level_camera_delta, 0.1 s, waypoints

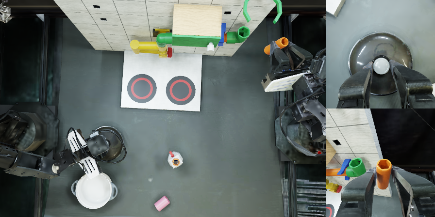R 264 614 205, -22 30 93, 97 18 18, 20. L -206 902 -37, 44 86 26, 49 1 -87, 26. Camera 949, -1 100 9, 100 1 0

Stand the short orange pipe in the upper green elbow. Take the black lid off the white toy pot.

R460463518498504486480 L499516502500501501474
